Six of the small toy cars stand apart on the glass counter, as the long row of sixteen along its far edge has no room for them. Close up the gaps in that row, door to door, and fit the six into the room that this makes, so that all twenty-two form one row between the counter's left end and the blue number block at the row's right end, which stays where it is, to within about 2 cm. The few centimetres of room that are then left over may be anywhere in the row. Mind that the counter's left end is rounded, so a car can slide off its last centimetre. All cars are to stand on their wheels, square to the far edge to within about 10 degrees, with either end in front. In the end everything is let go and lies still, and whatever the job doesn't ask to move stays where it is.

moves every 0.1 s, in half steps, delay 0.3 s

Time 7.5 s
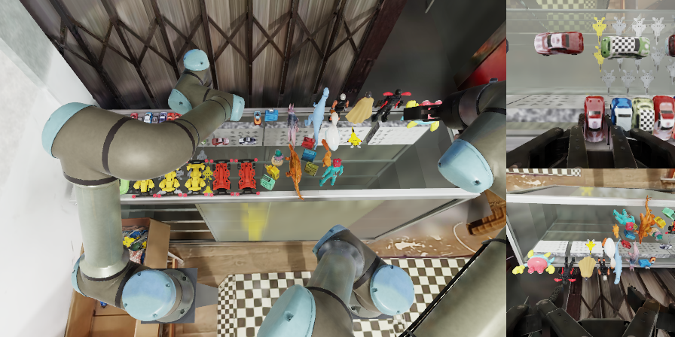C567 R606648346501588548400501500087 L461753416500600500400500501028

L484498501
L486498499
L492498499
L496498499500500500505
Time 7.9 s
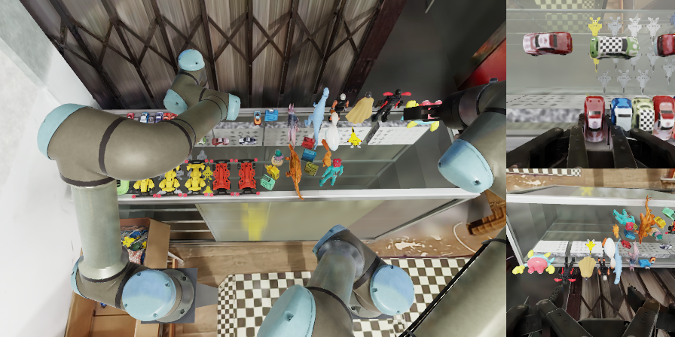C567 R606648346501588548400501500087 L457754416500600500400500501028

L498498500500500500505
L498498500500500500505
hold
hold
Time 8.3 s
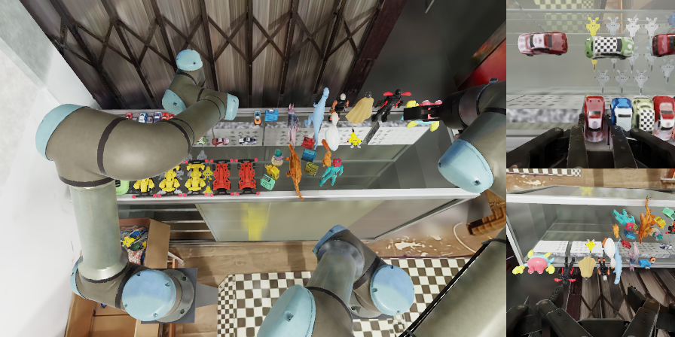C567 R606648346501588548400501500087 L456754416500600500400500501033

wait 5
L500488500
L500476500
L500458502
L502448502
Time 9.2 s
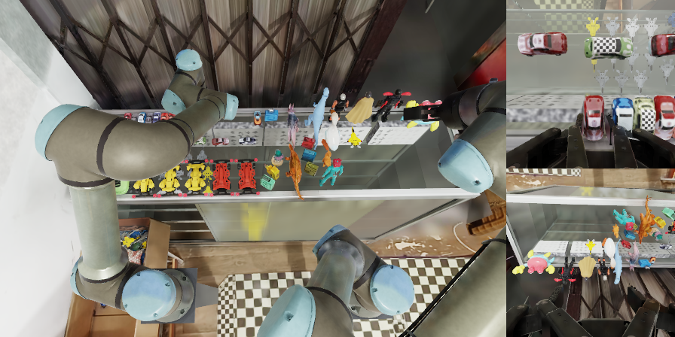C567 R606648346501588548400501500087 L456753416500600500400500501033

L502462502
L502484502
hold
hold
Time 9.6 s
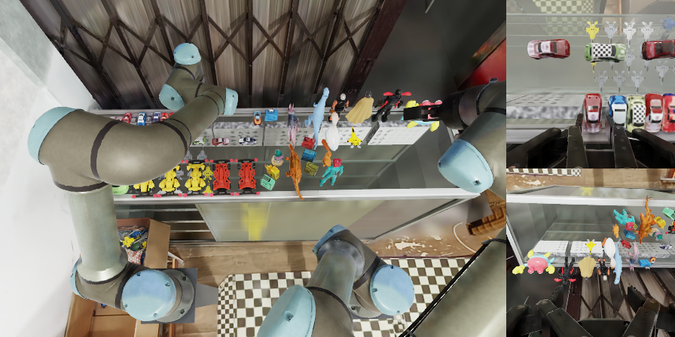C567 R606648346501588548400501500087 L456746415500600500400500501033

L496500501500496500500
L484500499500488500500
L462500495500476500500
L441500489500464500500
L423500486500452500500
L410500480500442500500
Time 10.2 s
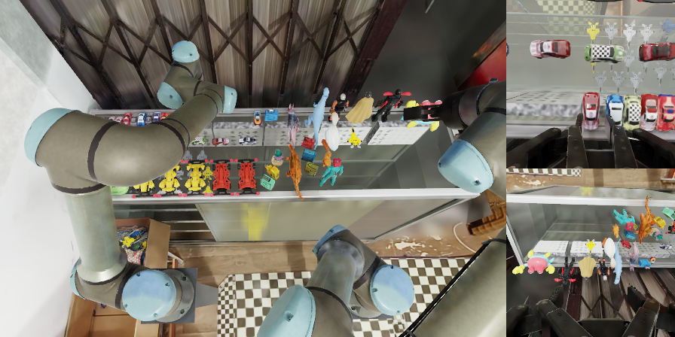C567 R606648346501588548400501500087 L454745415500600500400500495033

L399500474500434500500
L392500468500428500500
L387500463500424500500
L385500459500422500500
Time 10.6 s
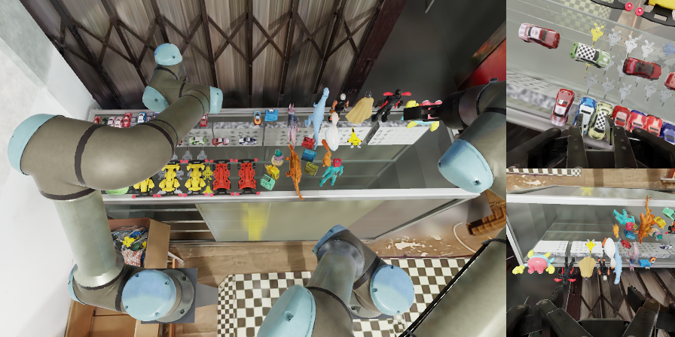C567 R606648346501588548400501500087 L440745412500600500406500466033

L386500453500422500500
L391500450500422500500
L397500449500424500500
L408500449500430500500
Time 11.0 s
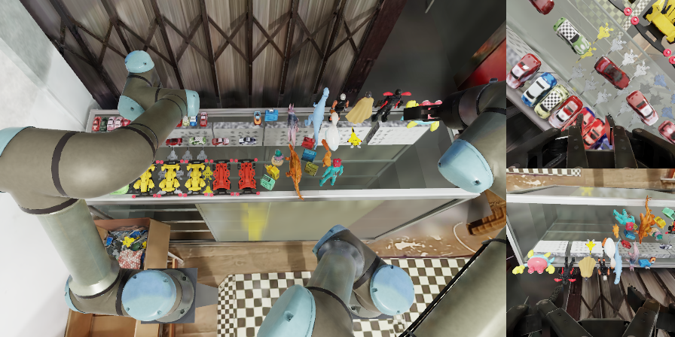C567 R606648346501588548400501500087 L420745405500600500433500426033

L417502451500436500500
L429502455500444500500
L442500463500454500500
L458500472500466500500
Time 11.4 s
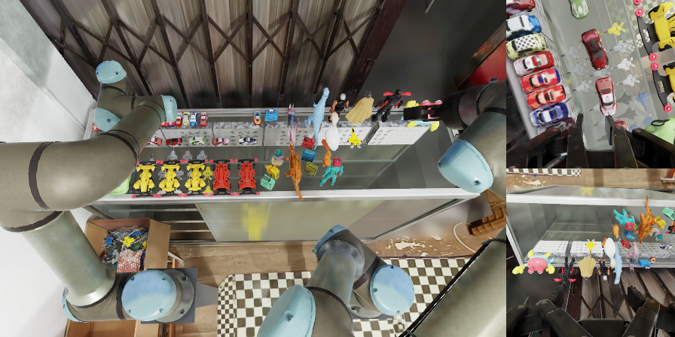C567 R606648346501588548400501500087 L400745395500600499478500402033

L475500481502478500500
L489500492500490500500
hold
hold
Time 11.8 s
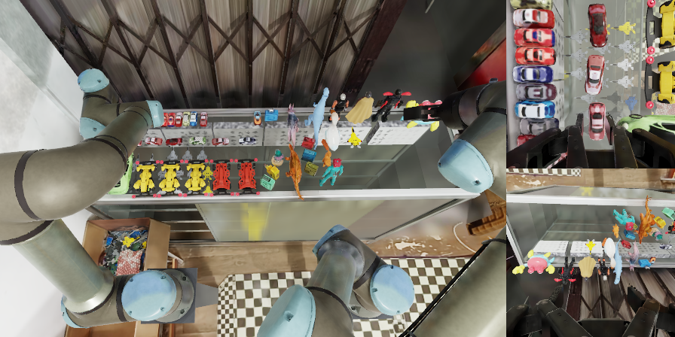C567 R606648346501588548400501500087 L392746390500600500501500400033

hold
hold
L498514500502502502505
L496526497502504502505
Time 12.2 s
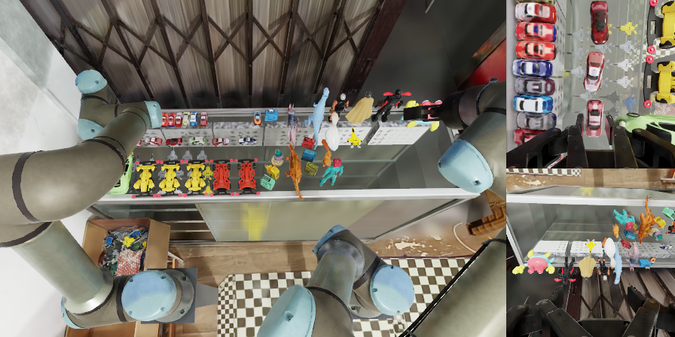C567 R606648346501588548400501500087 L391745389500600500503500400033

L497526495500506502505
L500524498
L500526500
L500532500
L500526498
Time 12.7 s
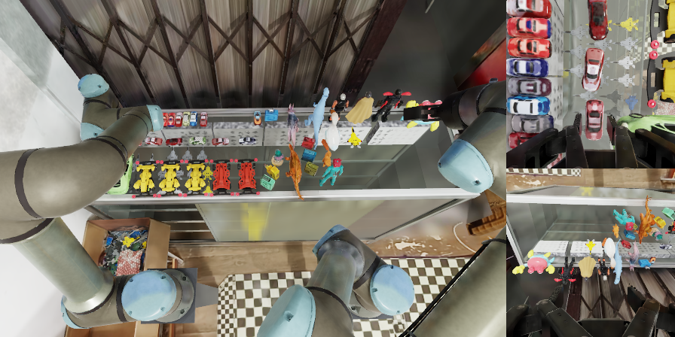C567 R606648346501588548400501500087 L390749389500600500501500400038

L500516498
L500508500
L500506500500500500489
L500504500500500500489
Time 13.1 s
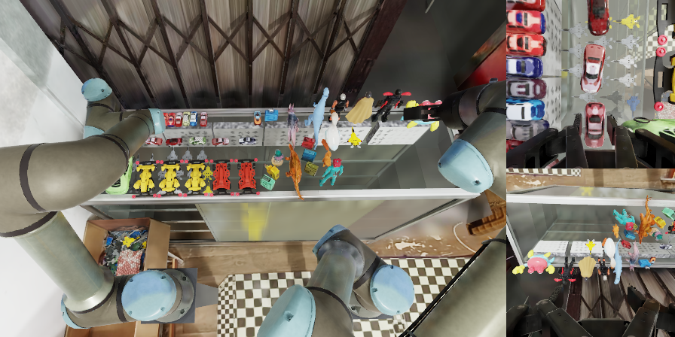C567 R606648346501588548400501500087 L390754389500600500501500400038

L500502498500500500489
hold
hold
hold
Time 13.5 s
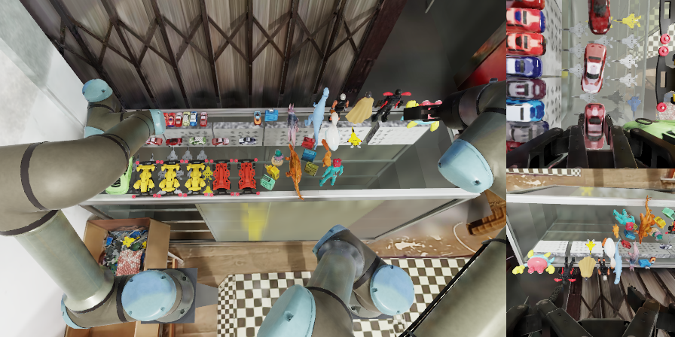C567 R606648346501588548400501500087 L390754389499600500501500400028

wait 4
L500482498
L500464498
L515446505
L528444511
L525462511
L509482506
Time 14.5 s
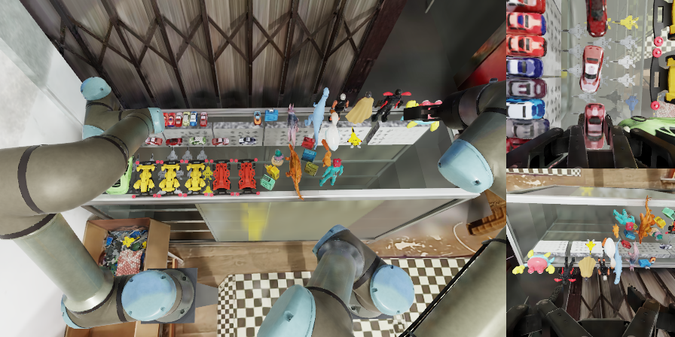C567 R606648346501588548400501500087 L390751388500600500501500400028

hold
hold
hold
L505498505500502500500
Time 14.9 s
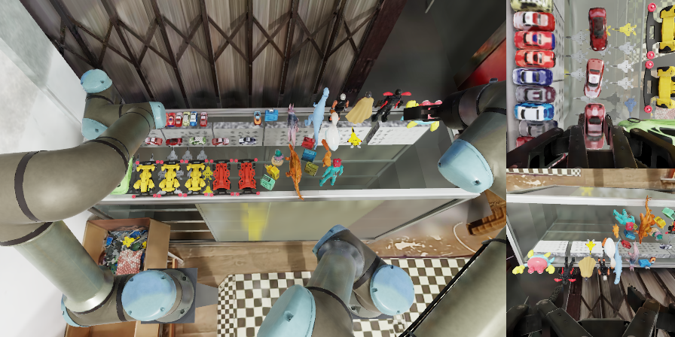C567 R606648346501588548400501500087 L394745390500600500501500400028

L518498511500512500500
L537500523500526500500
L557502533500542500500
L576502540500552500500
L593502545500562500500
L607504548498570500500
L619504550498576500500
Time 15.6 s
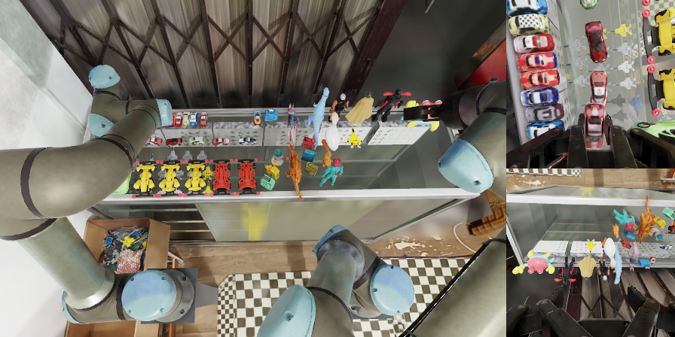C567 R606648346501588548400501500087 L401745394499600500483500402028

L628504547498580500500
L633504542500582500500
L634504536500582500500
L633504530500578500500
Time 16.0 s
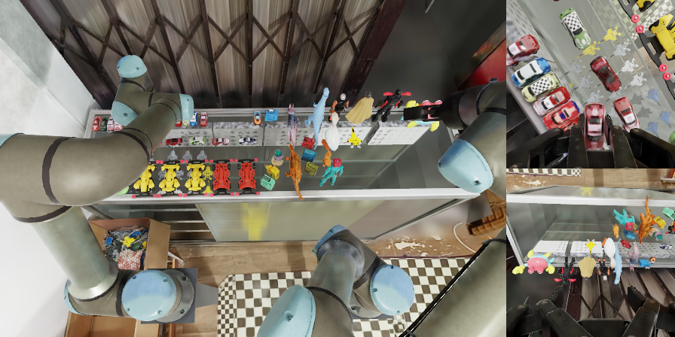C567 R606648346501588548400501500087 L423745404499600500437500423028

L628504525498574500500
L619504517498568500500
L606504511498560500500
L588504506500550500500
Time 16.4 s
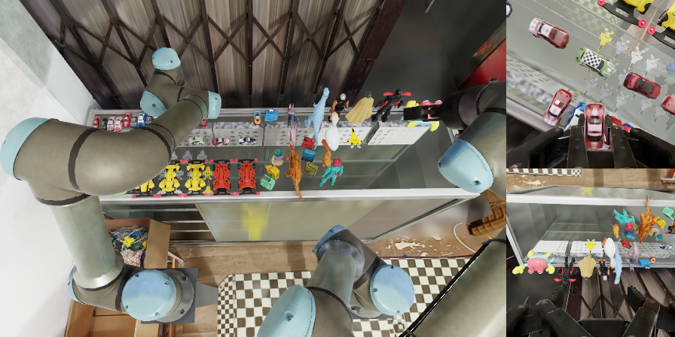C567 R606648346501588548400501500087 L447745410499600500407500463028

L568504504500538500500
L542504502500524500500
L518502501500510500500
L504504499
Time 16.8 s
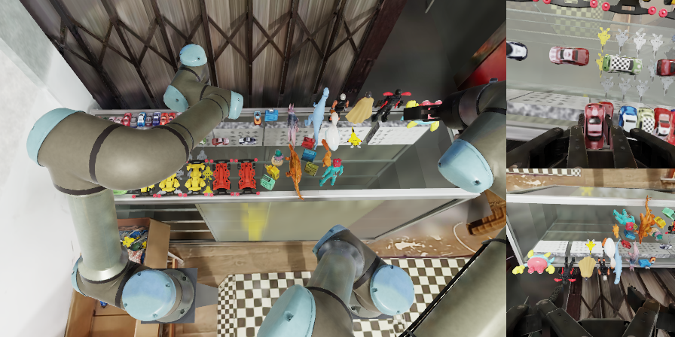C567 R606648346501588548400501500087 L464745412500600500400500496028

hold
hold
hold
hold
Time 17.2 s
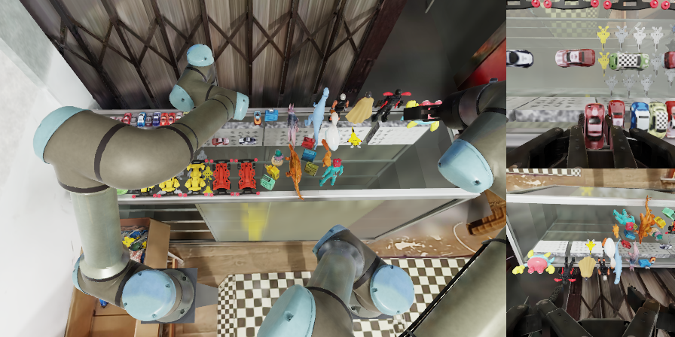C567 R606648346501588548400501500087 L466745412500600500400500501028

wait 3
L500512500
L502524500
L502532500
L502532498
L500524498
L496518499
L492514501
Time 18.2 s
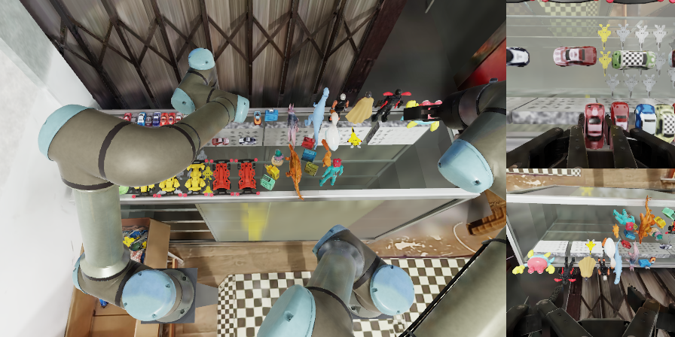C567 R606648346501588548400501500087 L467750412500600500400500501028

L484512501
L480506500
L484502499
L492500501
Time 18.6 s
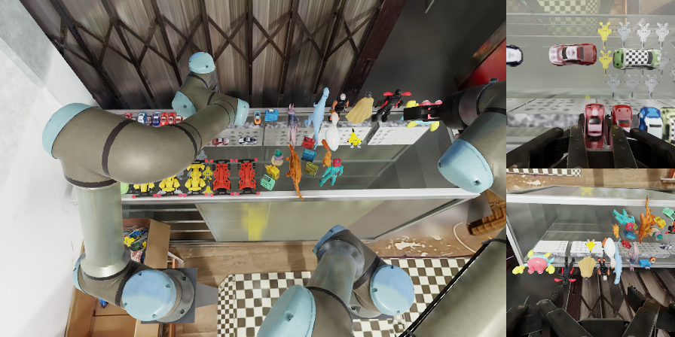C567 R606648346501588548400501500087 L466754412500600500400500501028

L498498502498500498505
L498498502498500498505
L500498502500500500505
L498500500
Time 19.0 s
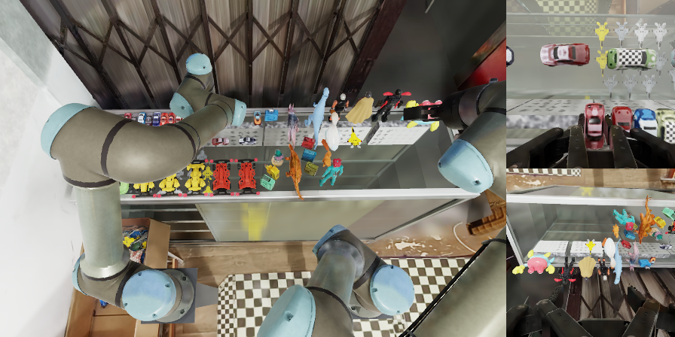C567 R606648346501588548400501500087 L464754412500600500400500501028

hold
hold
hold
hold
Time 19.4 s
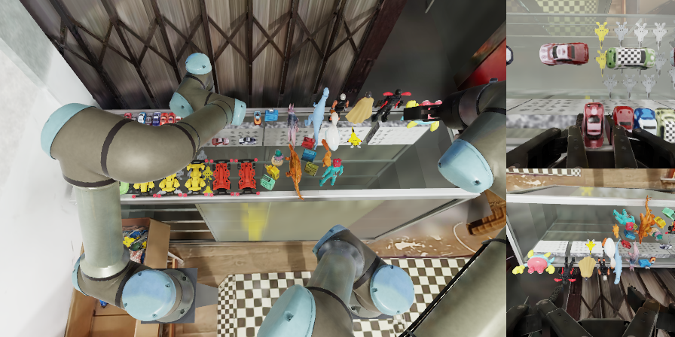C567 R606648346501588548400501500087 L464754412500600500400500501033

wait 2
L500486502
L500476502
L500458502
L500450500
L500464500
L500484500
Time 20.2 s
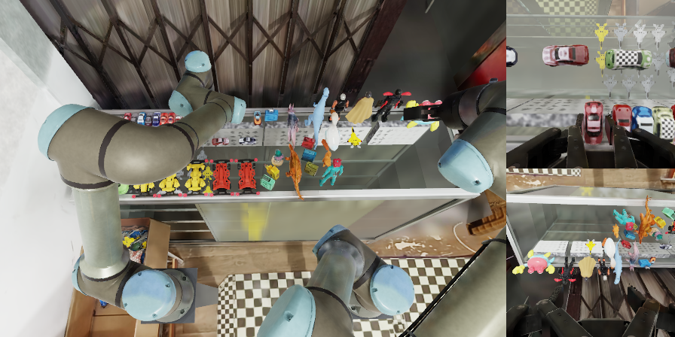C567 R606648346501588548400501500087 L464751412500600500400500501033

L500500500
hold
L496502499500498500500
L484500497500490500500
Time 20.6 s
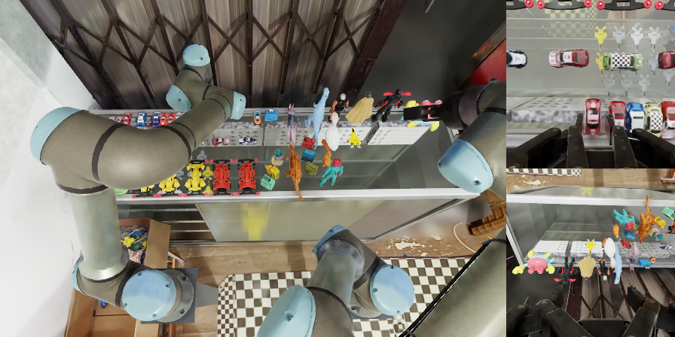C567 R606648346501588548400501500087 L464746412500600500400500501033

L465500494500476500500
L445500488500462500500
L430500483500450500500
L418500479500442500500
L409500474500436500500
L404500469500430500500
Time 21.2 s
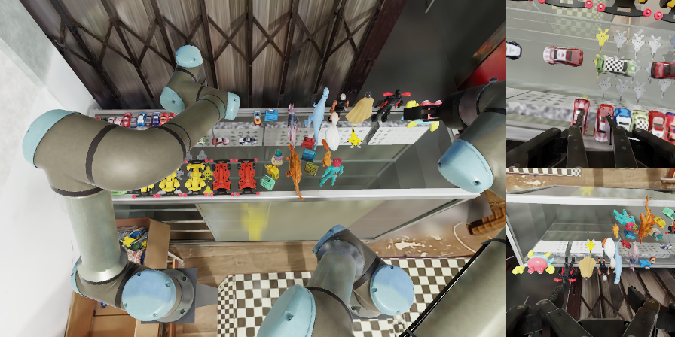C567 R606648346501588548400501500087 L455745410500600500402500480033

L401500464500426500500
L399500462500424500500
L402502458500426500500
L407502455500428500500
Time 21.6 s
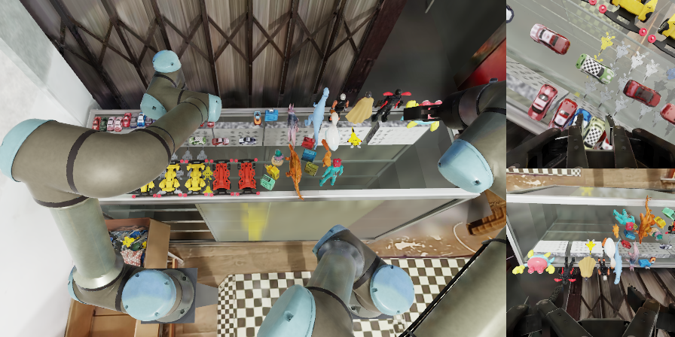C567 R606648346501588548400501500087 L438745405500600500420500440033

L415502454500432500500
L422500458500436500500
L434500462500444500500
L447502466500454502500
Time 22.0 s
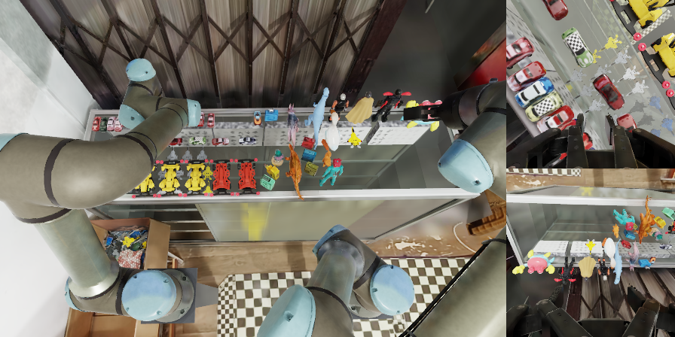C567 R606648346501588548400501500087 L422745398500600500450500413033

L460502473500466502500
L477502484500478500500
L489500492500490500500
hold
